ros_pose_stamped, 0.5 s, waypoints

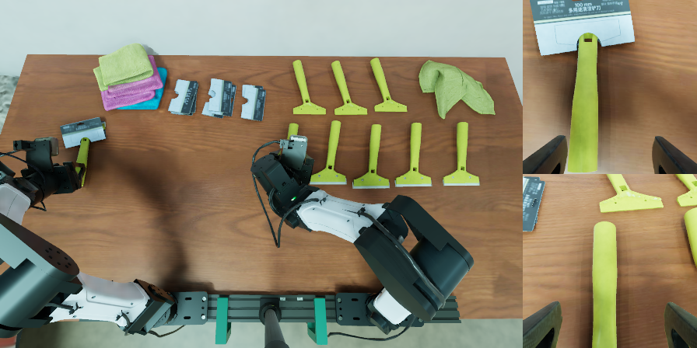R 375 -55 76, 82 -17 -55, -18 -98 4, 65. L 328 510 91, 66 0 -76, 8 -100 6, 52. Camera 64 34 794, 34 -1 -94, 0 -100 1
right_pose: {position: {x: 0.3754, y: -0.0546, z: 0.0759}, orientation: {x: 0.877, y: -0.071, z: 0.471, w: 0.061}}
right_gripper: {position: 0.0650}
left_pose: {position: {x: 0.3277, y: 0.5097, z: 0.0906}, orientation: {x: 0.936, y: 0.047, z: 0.350, w: 0.016}}
left_gripper: {position: 0.0519}

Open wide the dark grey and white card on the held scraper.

right_pose: {position: {x: 0.3757, y: -0.0512, z: 0.0835}, orientation: {x: 0.877, y: -0.067, z: 0.473, w: 0.052}}
right_gripper: {position: 0.0656}
left_pose: {position: {x: 0.3291, y: 0.5203, z: 0.1046}, orientation: {x: 0.933, y: 0.044, z: 0.358, w: -0.007}}
left_gripper: {position: 0.0518}
